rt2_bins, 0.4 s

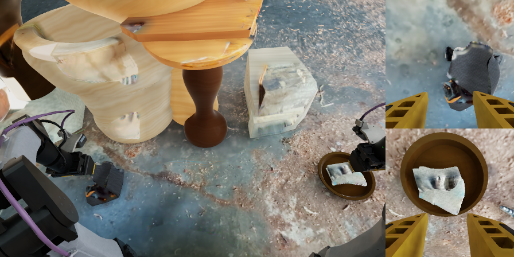R 275 -412 104, -1 2 -100, 11 -99 -2, 43. L 252 425 97, 11 -7 -99, 7 -99 8, 49. Camera -4 13 712, 56 9 -82, 5 -100 -8

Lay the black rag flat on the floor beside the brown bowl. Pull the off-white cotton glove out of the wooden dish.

0 127 125 115 128 128 128 139 127 138 121 71 116 132 123
